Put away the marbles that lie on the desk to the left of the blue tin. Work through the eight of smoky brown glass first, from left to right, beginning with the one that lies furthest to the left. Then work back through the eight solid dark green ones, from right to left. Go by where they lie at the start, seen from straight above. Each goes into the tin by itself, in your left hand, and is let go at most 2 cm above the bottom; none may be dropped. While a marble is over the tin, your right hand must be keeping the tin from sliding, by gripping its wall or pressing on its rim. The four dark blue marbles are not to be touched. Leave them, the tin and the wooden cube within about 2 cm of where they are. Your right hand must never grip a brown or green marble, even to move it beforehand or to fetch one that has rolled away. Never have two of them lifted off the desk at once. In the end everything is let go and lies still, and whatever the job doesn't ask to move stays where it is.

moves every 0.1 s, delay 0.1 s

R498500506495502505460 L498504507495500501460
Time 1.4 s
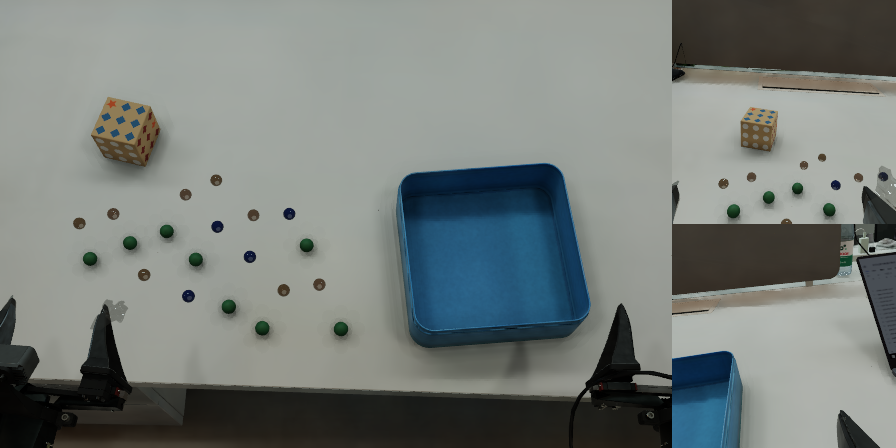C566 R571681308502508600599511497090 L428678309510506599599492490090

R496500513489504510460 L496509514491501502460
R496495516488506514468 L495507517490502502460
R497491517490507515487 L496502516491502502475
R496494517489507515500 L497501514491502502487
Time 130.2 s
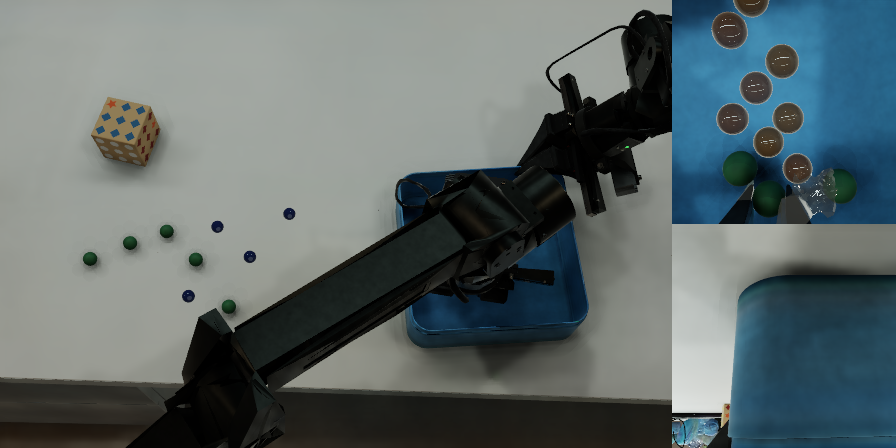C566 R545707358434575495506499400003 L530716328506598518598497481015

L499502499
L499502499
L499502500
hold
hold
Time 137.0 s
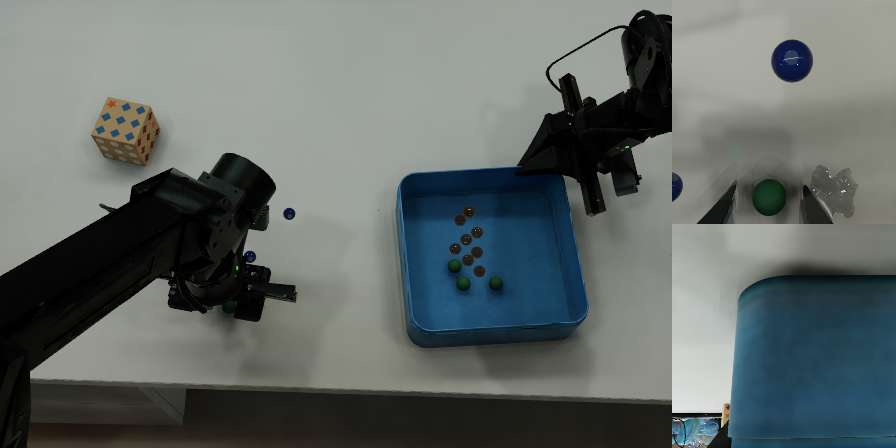C566 R545707358434575495506499400003 L462718320499600499598500482032

hold
hold
L500500500500500500469
L500500500500500500469
L500500500500500500482
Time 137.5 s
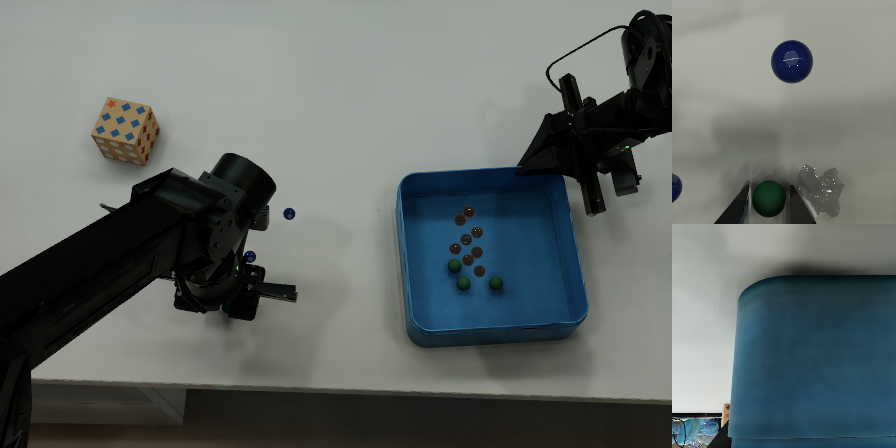C566 R545707358434575495506499400003 L462718321499600499598500482017

L500500500500500500486
L500500500500500500486
L500500500500500500486
L503487500
L507474500
L516464499500500499490
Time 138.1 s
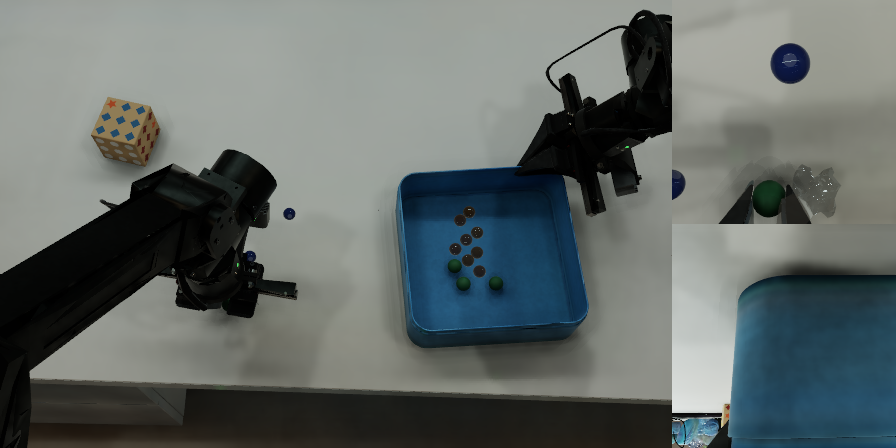C566 R545707358434575495506499400003 L462716321499600499598500481015

L524460497500499497490
L529467496500499496490
L530475496500499497490
L532485497500499497490
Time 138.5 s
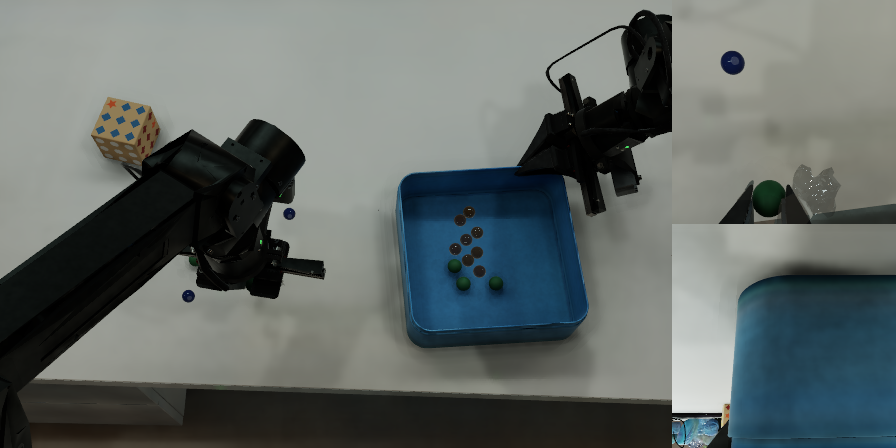C566 R545707358434575495506499400003 L472703322504600501598497481015

L534491497500499497490
L535495497500498496490
L536497498501498496490
L536499499501499496490
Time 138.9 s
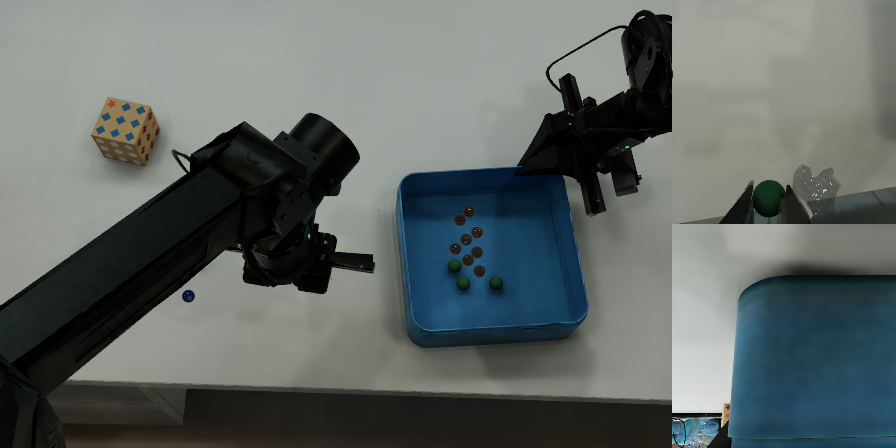C566 R545707358434575495506499400003 L485700322508600502598492481015

L537499500501499495490
L538499500501499495490
L539499500501499495490
L539499500502499495490
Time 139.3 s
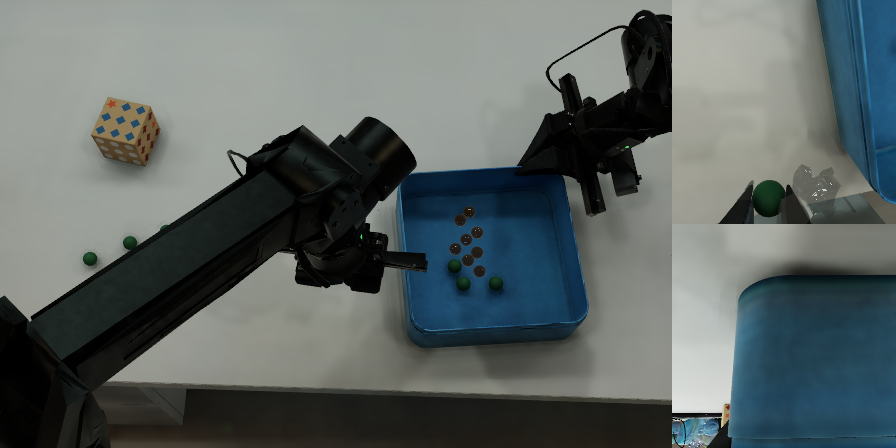C566 R545707358434575495506499400003 L499700322513599503597488480015

L538499500502499495490
L538499500501499495490
L538499501501499495490
L537502500501499496490
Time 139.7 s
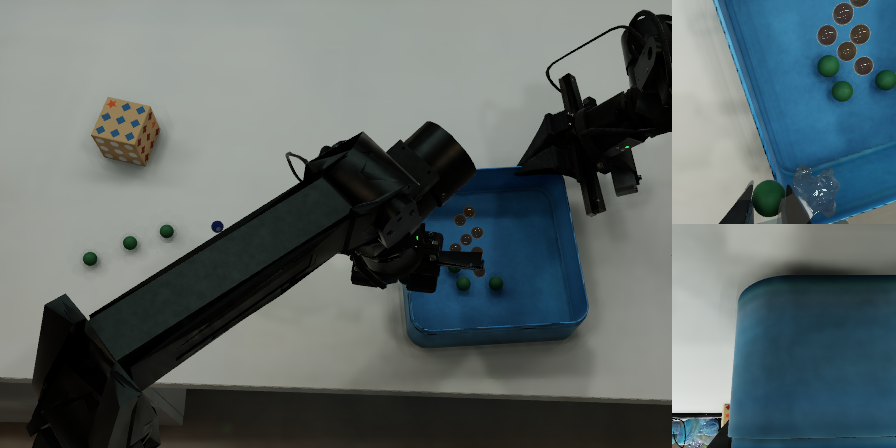C566 R545707358434575495506499400003 L513700323519598506596482480015

L536505499501499496490
L534511498501499497490
L533514499500499497490
L530518500501499497490
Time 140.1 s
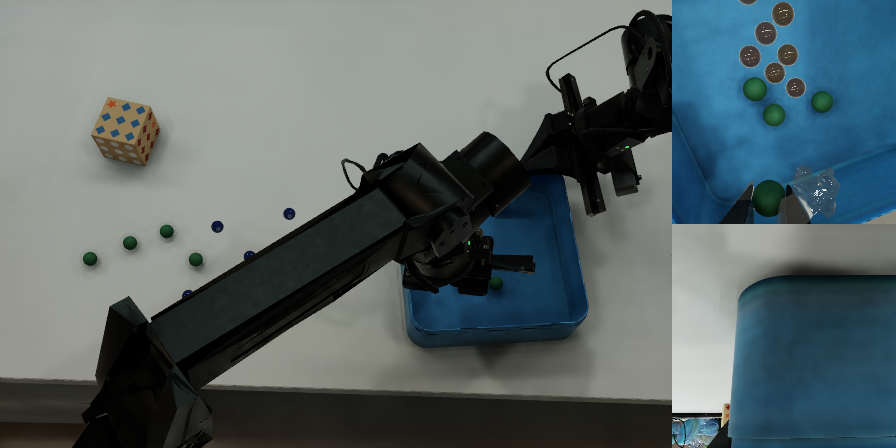C566 R545707358434575495506499400003 L526703323524597507596478480015

L525519500
L519514500
L515510501
L513508501
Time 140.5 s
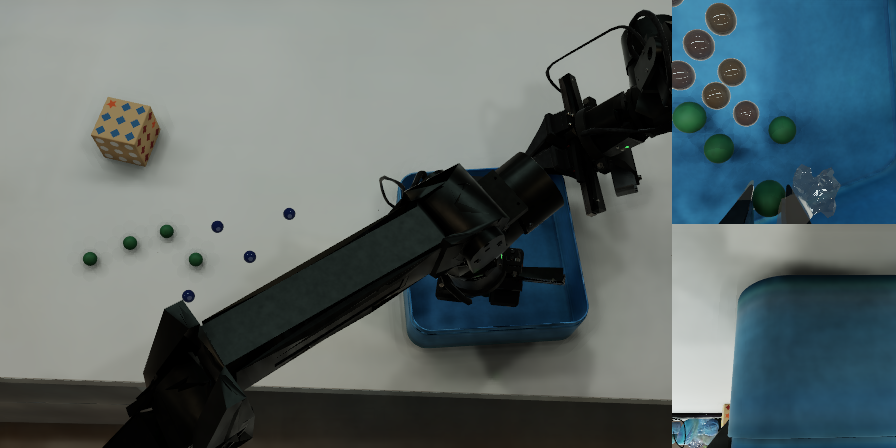C566 R545707358434575495506499400003 L535710322525597507595477480015

L511508501
L508508500
L506506500
L506504500
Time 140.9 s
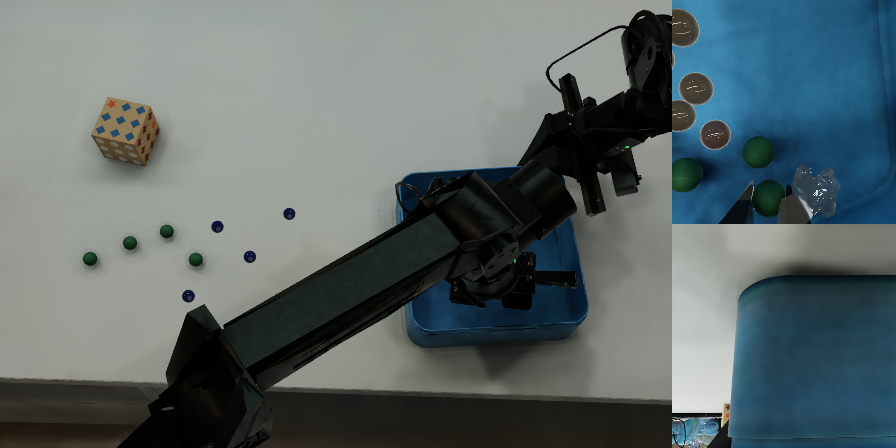C566 R545707358434575495506499400003 L538714323526596507595476480015

L506504500
L506505499
L505505499
L503502500
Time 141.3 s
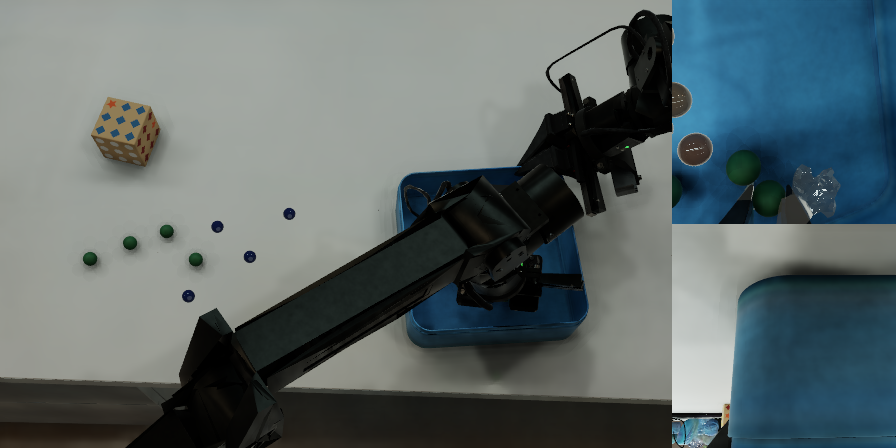C566 R545707358434575495506499400003 L540716323526596507595476480015

hold
hold
hold
hold
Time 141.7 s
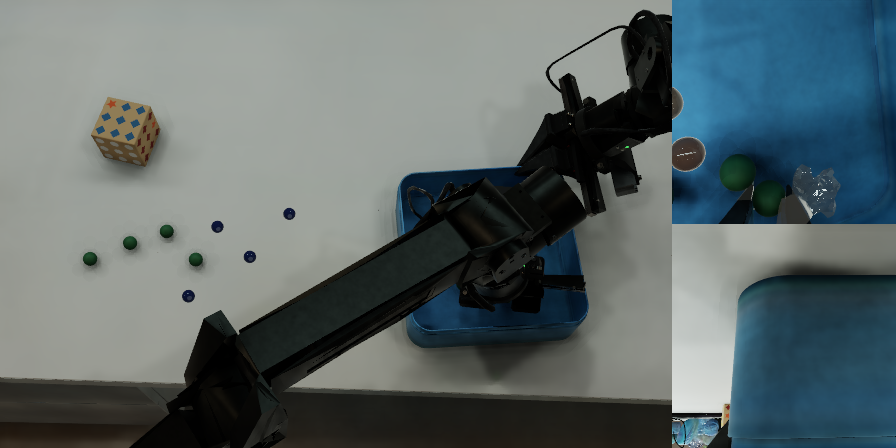C566 R545707358434575495506499400003 L541717323526596507595476480015

hold
hold
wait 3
L500499500500500499514
L500500500500500499508
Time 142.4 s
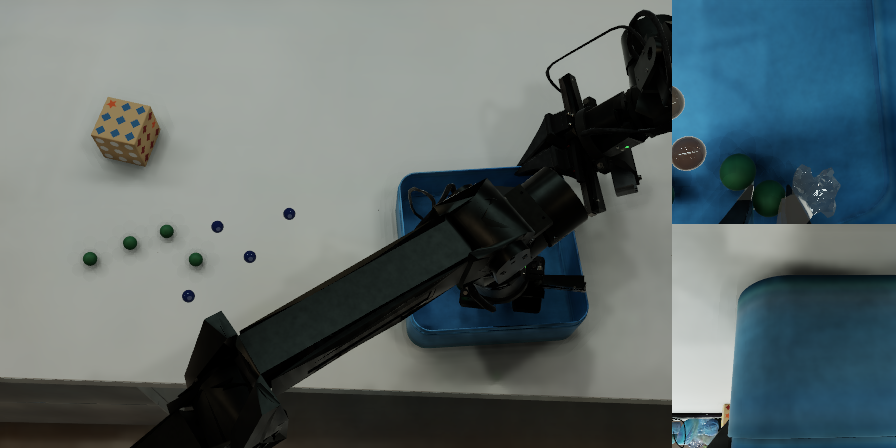C566 R545707358434575495506499400003 L541717323525597508595477481016

L501498500500500499505
L500497500
L500498500
hold
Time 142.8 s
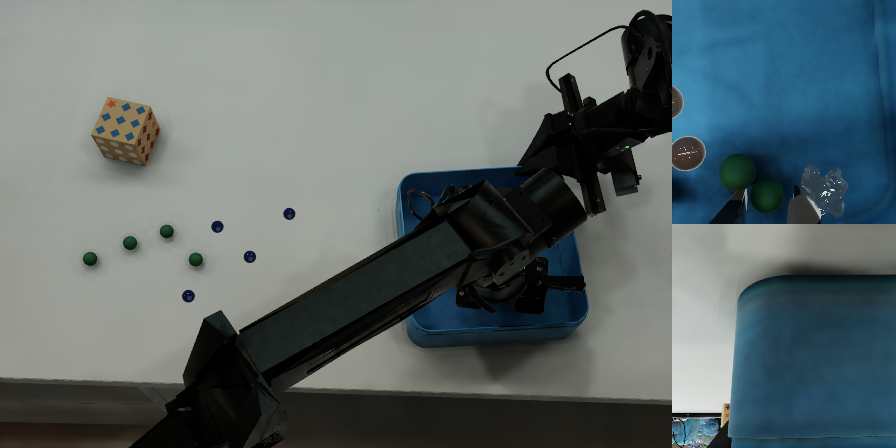C566 R545707358434575495506499400003 L541717323525596508595476481023

hold
L495487501
L490475502
L479465503500500501500
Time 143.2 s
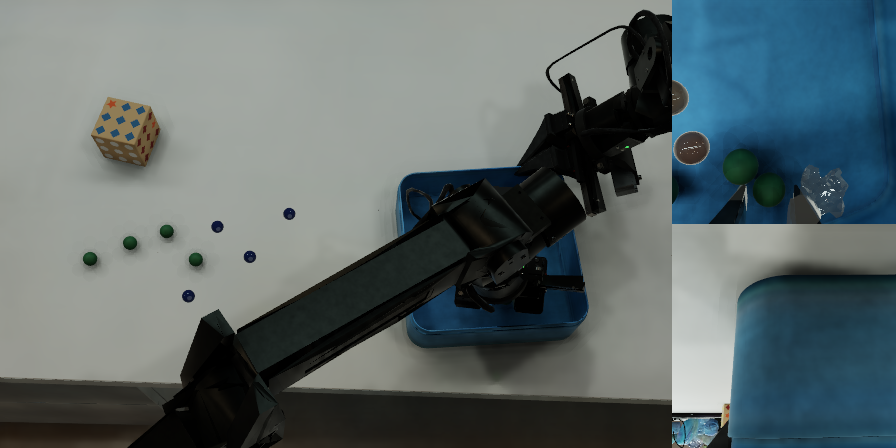C566 R545707358434575495506499400003 L540715323526596508595476481023

L470463504
L466470504499501503500
L468476504498501504500
L466486503498501505500
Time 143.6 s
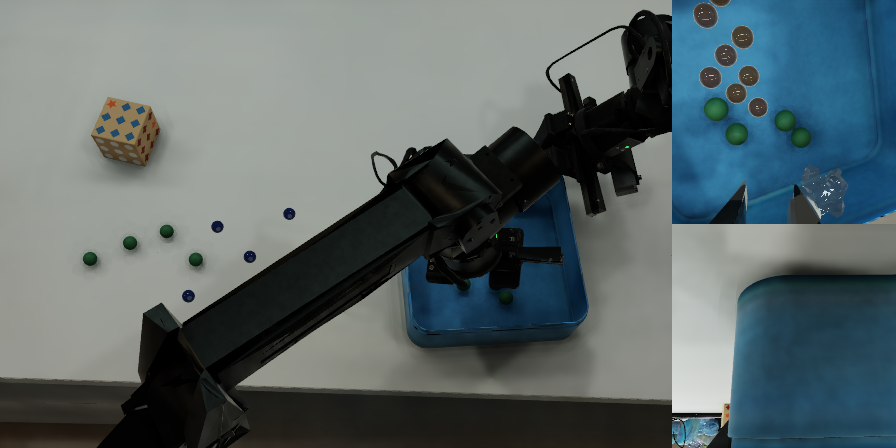C566 R545707358434575495506499400003 L530701325525596508596477482023

L465491501497501505500
L464496503498501504500
L464501505499501503500
L465506506499501503500
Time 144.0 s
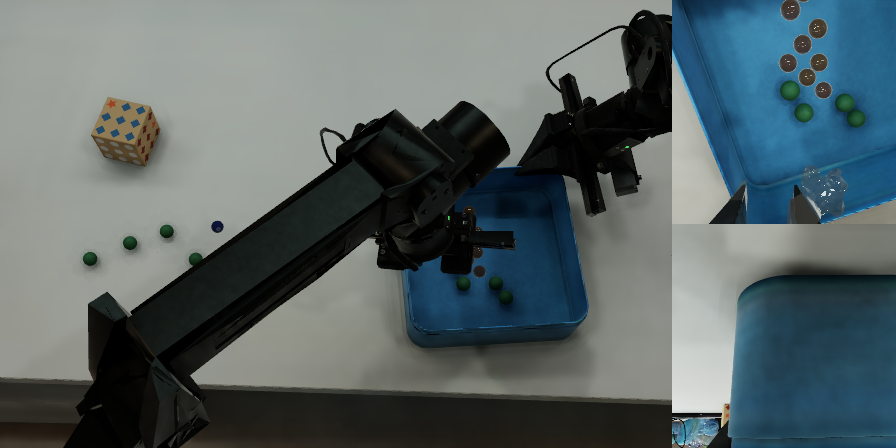C566 R545707358434575495506499400003 L517697326519598505597482483023

L467507506499502503500
L466508506499502504500
L465509505499502504500
L465508506499501504500
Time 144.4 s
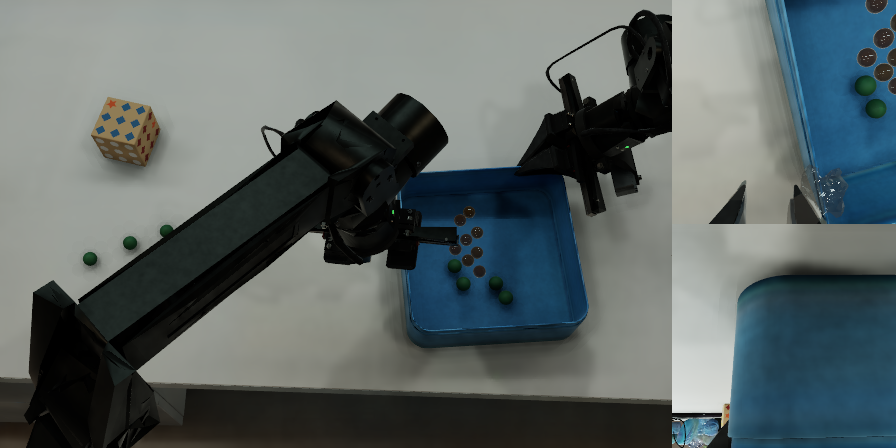C566 R545707358434575495506499400003 L503699328515599503598486483023

L465508507499501504500
L464509507499501505500
L464509506499502505500
L464509505500502505500
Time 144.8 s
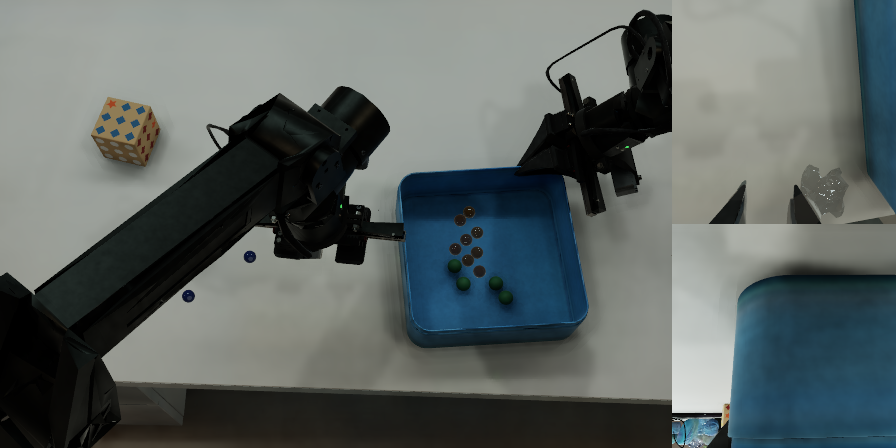C566 R545707358434575495506499400003 L490702330510599501598490484022

L464508505500502505500
L464508506499501504500
L464509506499501504500
L464510505499502504500
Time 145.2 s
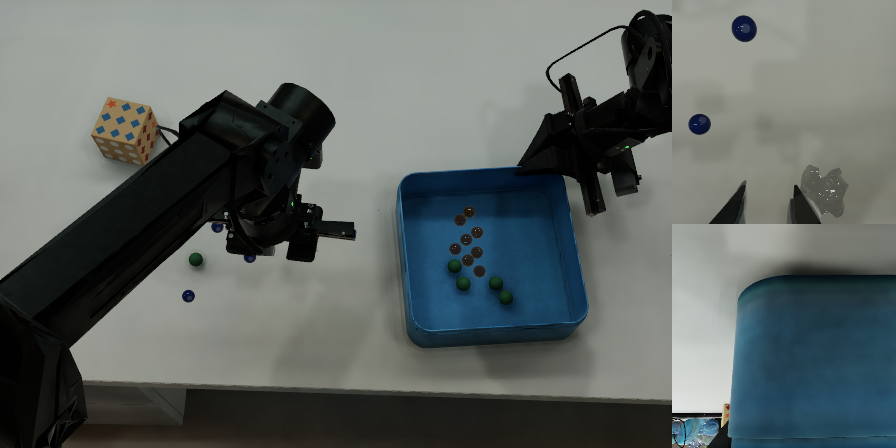C566 R545707358434575495506499400003 L477704332506600500598494483022

L464509505499502504500
L465509505499502504500
L469509504499502504500
L477507503499502503500
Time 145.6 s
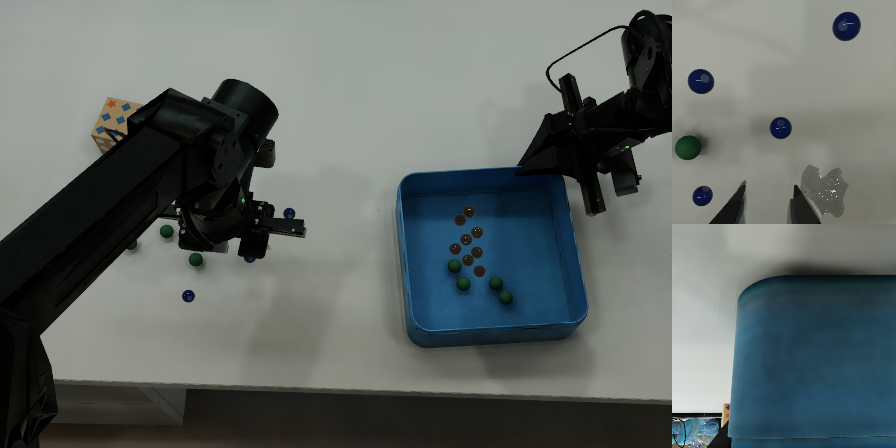C566 R545707358434575495506499400003 L464707334502600499599498483022

L481507502
L484507502
L486507501
L488506501
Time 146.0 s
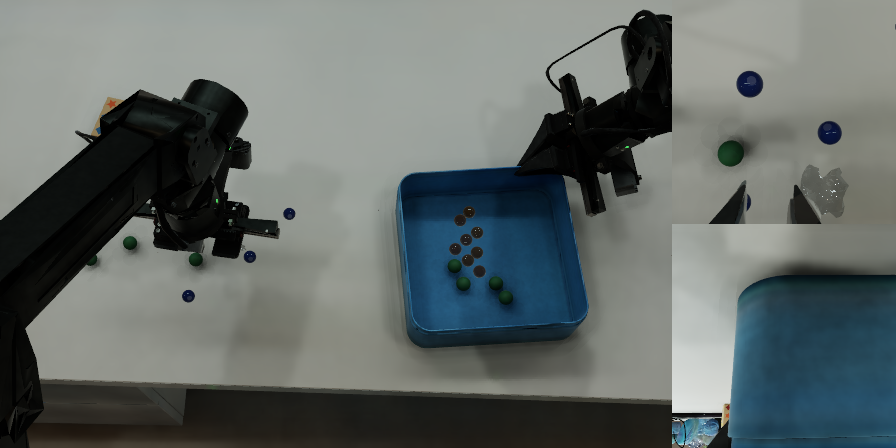C566 R545707358434575495506499400003 L457709334501600499598499483022

L490505501
L491505501
L491505500
L491505500
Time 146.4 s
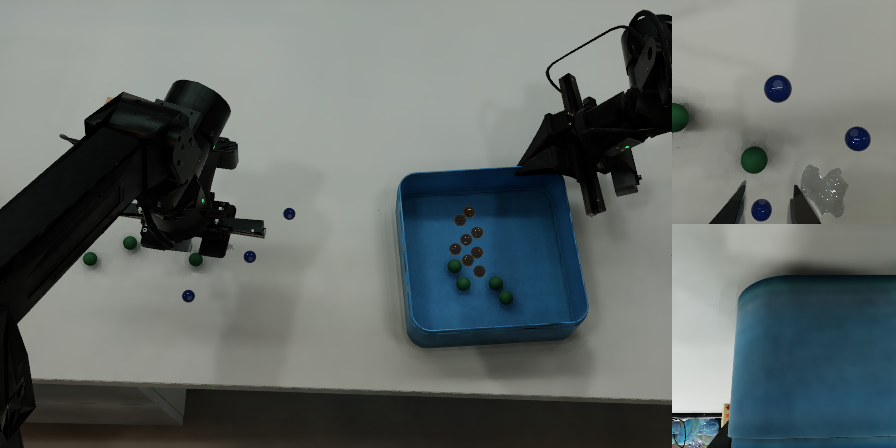C566 R545707358434575495506499400003 L454711335501600499598499482022

L492505500
L495504500
L497502499
L498502499
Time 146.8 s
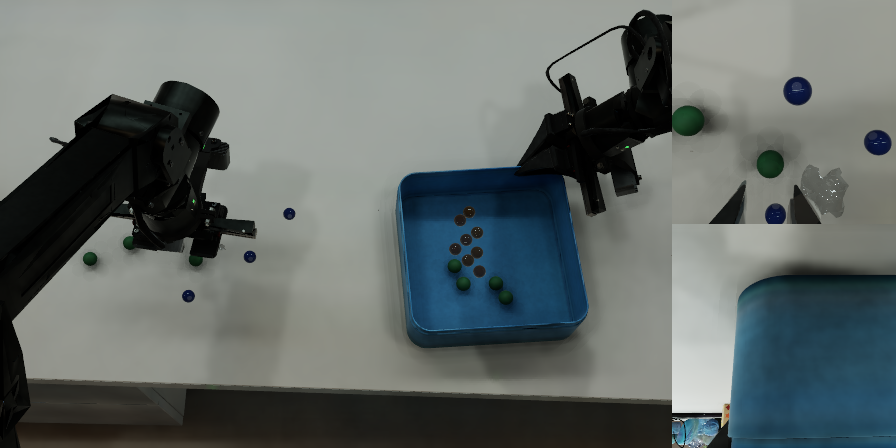C566 R545707358434575495506499400003 L451712336501600499598499483022

L499502498
L499502498
L499502498
L499501499
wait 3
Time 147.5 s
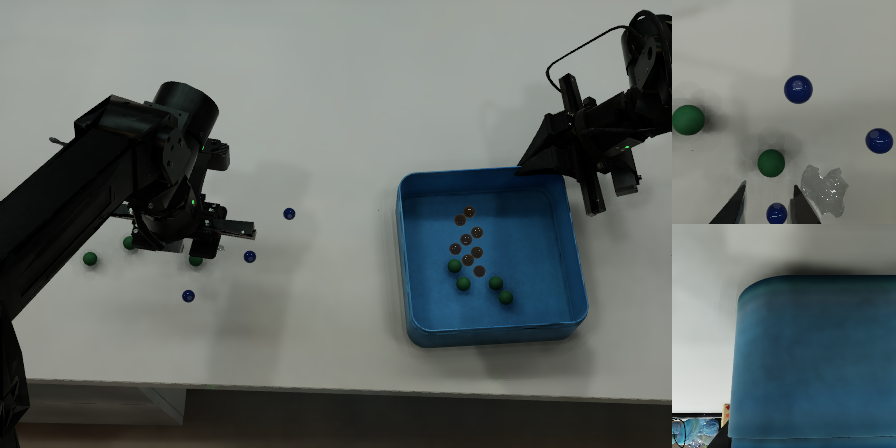C566 R545707358434575495506499400003 L451712335501600499598499482022

hold
hold
L500506500500500501510
L500511500500500501510
L500513500500500501506
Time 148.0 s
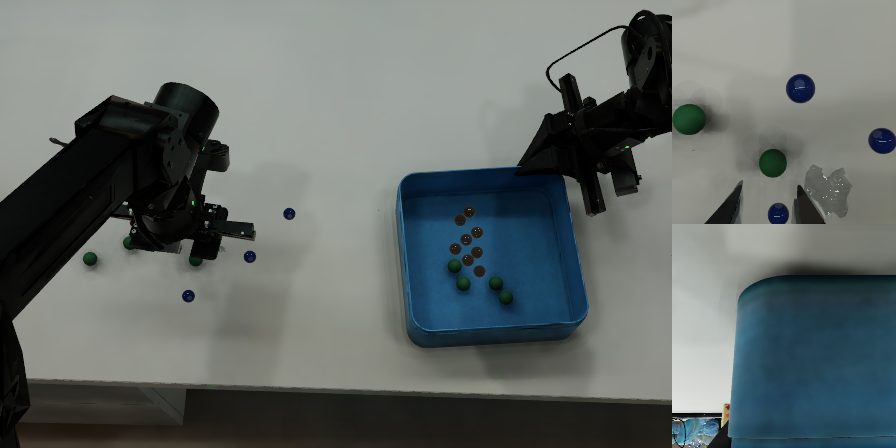C566 R545707358434575495506499400003 L451713335500600499598500482028

L501511500
L502509501
L502509501
L501509500
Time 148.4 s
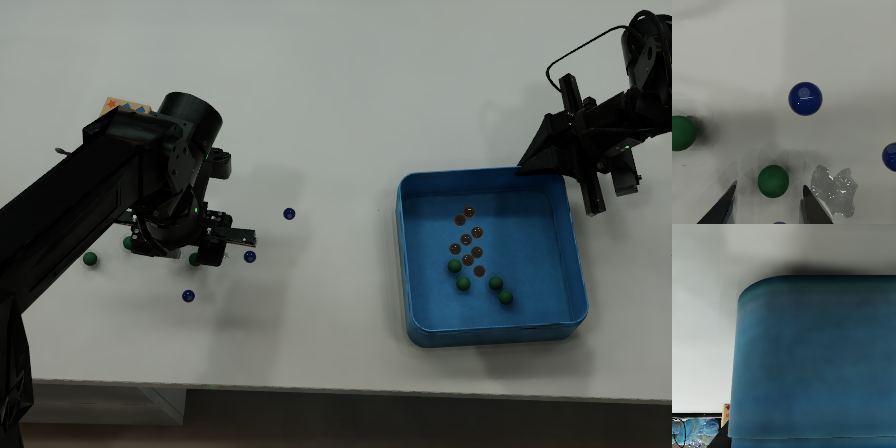C566 R545707358434575495506499400003 L451716335499600498598500482032

L501508500
L501505501
L501503501
L501502500
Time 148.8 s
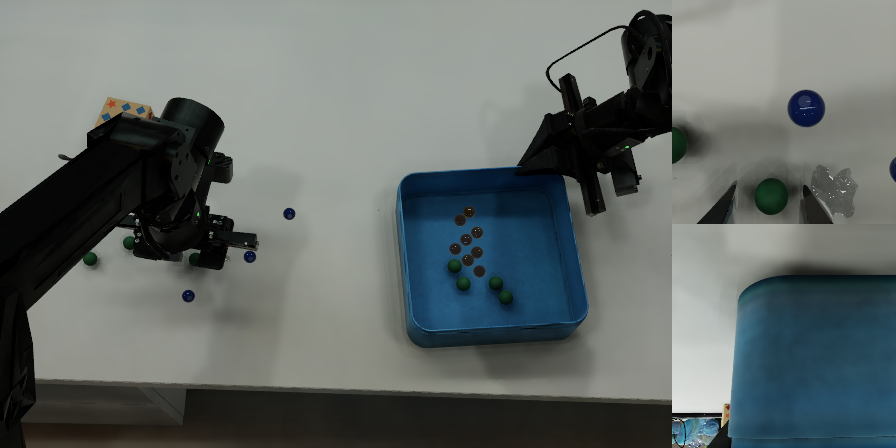C566 R545707358434575495506499400003 L451718335499600498598500482032

hold
hold
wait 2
L500501500500500500469
L500500500500500500469
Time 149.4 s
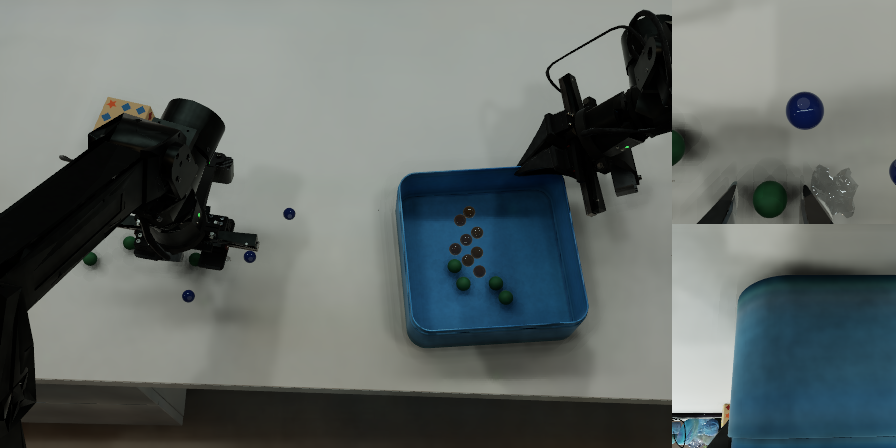C566 R545707358434575495506499400003 L451719335499600499598500481025

L500500500500500500482
L500500500500500500486
L500500500500500500486
L500500500500500500486
L503487499
L507474499
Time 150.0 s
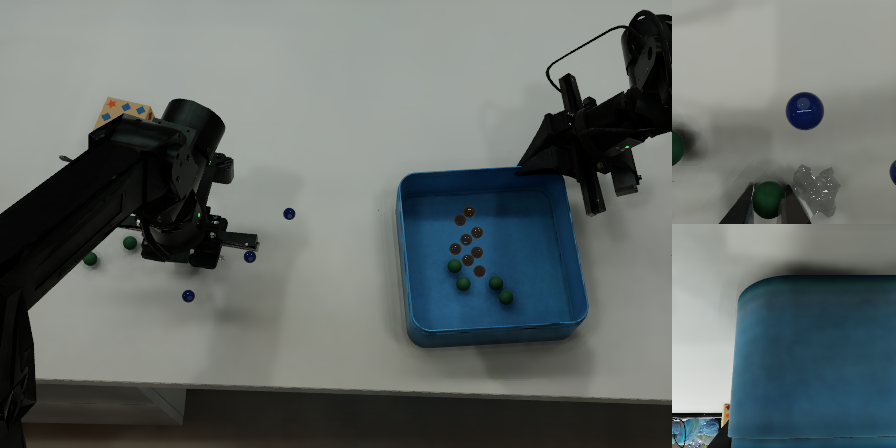C566 R545707358434575495506499400003 L451718335499600498598500481015

L516463497501499499490
L524459495501499498490
L528466493501499498490
L529474493500499497490
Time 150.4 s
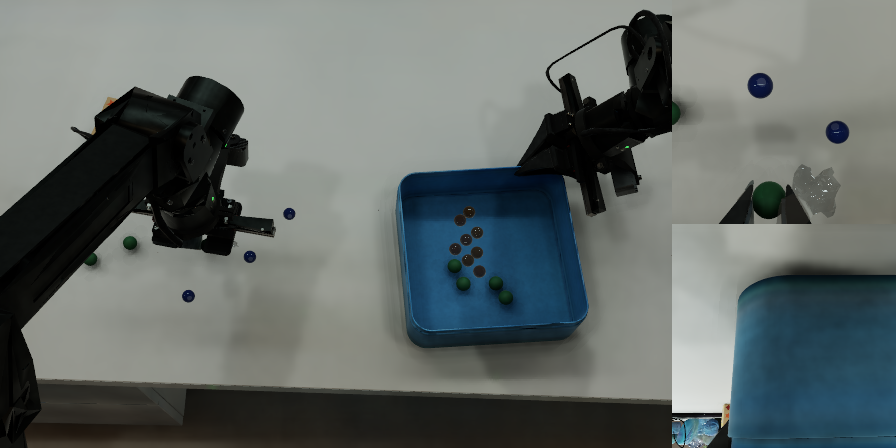C566 R545707358434575495506499400003 L458707335500600500598500481015

L532482492500499497490
L534487493501499497490
L536494492500499497490
L536496493500498497490
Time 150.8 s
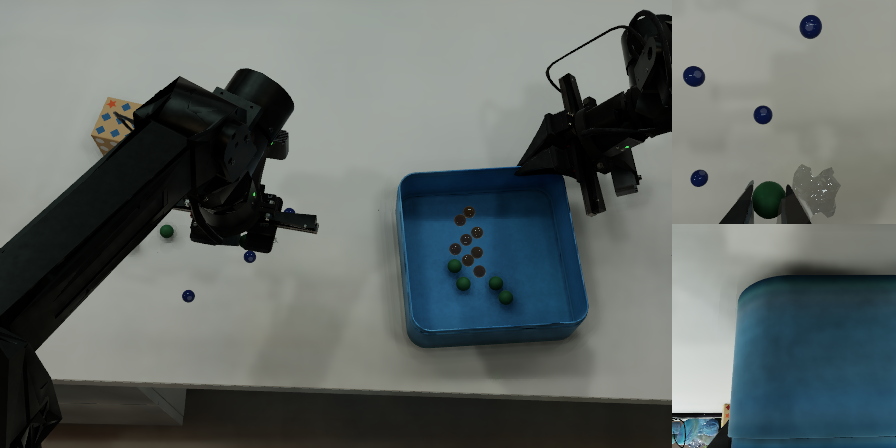C566 R545707358434575495506499400003 L470700333503600502598498480015

L536498494501498497490
L537499494501499496490
L537499495501499496490
L538498496502499496490
